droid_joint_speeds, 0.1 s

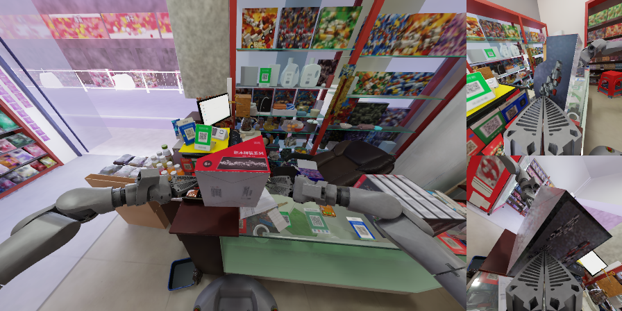R joints -79 -45 16 -118 6 25 48, 446 -111 331, 48 84 -25, 69 -19 70, 0. L joints 90 52 -26 -121 -37 0 -48, 447 168 335, 53 -81 -26, -85 -49 -20, 0. Base. Camera 62 23 743, 81 0 -58, 0 -100 1

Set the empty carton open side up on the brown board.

[0.06, 0.12, -0.07, 0.07, -0.63, 0.58, -0.23, 1.00, 0.00, -0.18, -0.02, 0.15, 0.59, -0.65, -0.13, 1.00, 0.000, 0.000, 0.00]
